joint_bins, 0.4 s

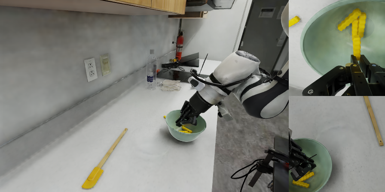R joints -7 18 3 -143 -47 193 7, 554 68 70, 46 14 -88, -56 81 -16, 10. Camera 362 540 456, 56 -68 -47, -77 -64 1

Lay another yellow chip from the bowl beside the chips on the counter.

18 134 252 130 195 75 63 0
